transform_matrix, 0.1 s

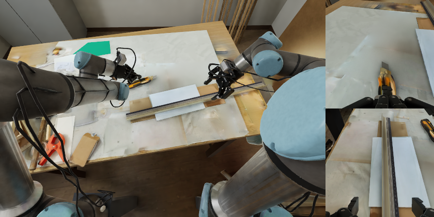R 519 -205 104, -16 55 -82, 96 27 0, 88. L 650 151 53, 27 -65 -71, -92 -38 0, 0. Camera 95 -1 755, 46 2 -89, 1 -100 -2
right matrix: -0.217 0.963 -0.158 0.519 0.789 0.268 0.553 -0.205 0.575 -0.004 -0.818 0.104; gripper: 0.088
left matrix: 0.271 -0.925 0.267 0.650 -0.659 -0.381 -0.649 0.151 0.702 0.000 -0.712 0.053; gripper: 0.000

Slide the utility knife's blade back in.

right matrix: -0.217 0.963 -0.158 0.518 0.788 0.268 0.554 -0.205 0.576 -0.004 -0.818 0.104
left matrix: 0.267 -0.927 0.263 0.653 -0.660 -0.375 -0.651 0.148 0.702 0.000 -0.712 0.050
